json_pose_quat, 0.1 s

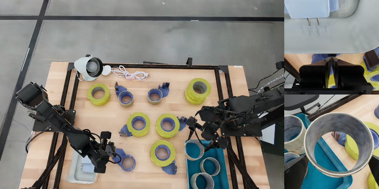R -144 -218 182, -56 41 -72, 58 81 1, 76. L -182 175 62, -4 -42 -91, 100 -6 -1, 0. Camera -305 20 1040, 42 1 -91, 2 -100 0
{"right": {"position": [-0.144, -0.218, 0.182], "rotation": [0.356, -0.281, -0.883, -0.116], "gripper": 0.076}, "left": {"position": [-0.182, 0.175, 0.062], "rotation": [0.144, 0.711, 0.669, -0.163], "gripper": 0.000}}

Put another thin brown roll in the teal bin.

{"right": {"position": [-0.155, -0.253, 0.183], "rotation": [0.359, -0.256, -0.892, -0.102], "gripper": 0.035}, "left": {"position": [-0.180, 0.178, 0.058], "rotation": [0.138, 0.716, 0.668, -0.150]}}
